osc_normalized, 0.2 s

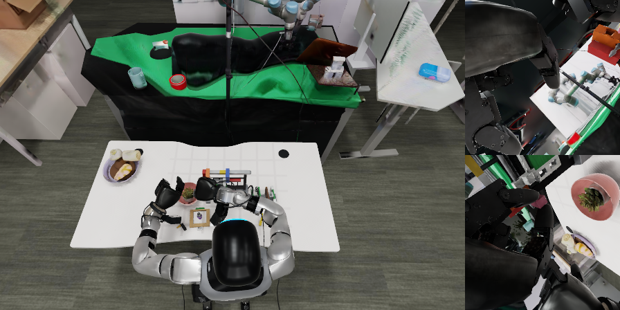R 338 96 184, 57 -1 -82, 3 100 0, 10, tips -8 79 125, 2 98 123, -44 50 62. L 374 245 195, 90 16 -40, -28 92 -26, 76, tips -19 -40 127, -21 -130 126, -52 -47 58. Camera -146 11 1138, 57 -3 -82, -7 -100 -1

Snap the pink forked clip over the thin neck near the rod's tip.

[0.026, 0.024, 0.002, -0.002, 0.000, 0.006, 1.00, 0.000, 0.000, 0.000, 0.000, 0.000, 0.000, 0.000, 0.000, 0.000, -0.002, 0.012, 0.000, 0.016, 0.001, 0.004, -0.63, 0.000, 0.000, 0.000, 0.000, 0.000, 0.000, 0.000, 0.000, 0.000]
